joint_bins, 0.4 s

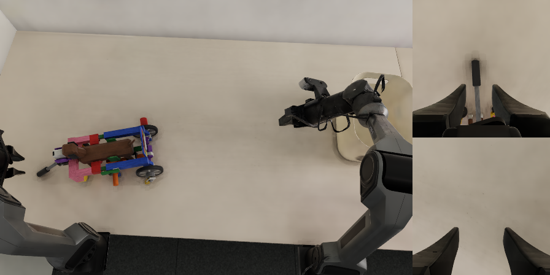R joints -8 112 -73 38 60 -37, 373 -226 91, 7 51 -86, 17 -85 -49, 52. L joints 53 96 -60 -12 61 -41, 192 512 111, 13 -11 -98, 96 25 10, 31. Camera -3 0 878, 37 2 -93, 6 -100 0

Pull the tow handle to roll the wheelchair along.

128 128 128 128 128 128 137 129 125 127 127 129 130 85
